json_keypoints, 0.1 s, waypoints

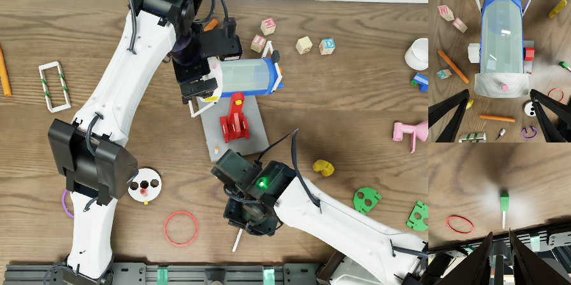R 119 -59 77, -17 11 -98, -36 -93 -4, 26. L 413 35 196, 7 -30 -95, -97 -23 0, 100. Camera 40 33 856, 32 -3 -95, 0 -100 4
{"right": {"points": [138.9, -71.9, 194.8, 126.9, -37.6, 78.2, 110.6, -80.6, 76.3]}, "left": {"points": [404.8, 70.9, 310.2, 354.9, 21.2, 196.1, 471.6, 48.9, 195.9]}}

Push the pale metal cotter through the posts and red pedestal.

{"right": {"points": [133.4, -74.6, 186.9, 121.1, -41.2, 69.9, 104.4, -85.1, 68.6]}, "left": {"points": [404.7, 71.6, 310.0, 353.7, 21.6, 196.1, 471.6, 48.8, 195.7]}}
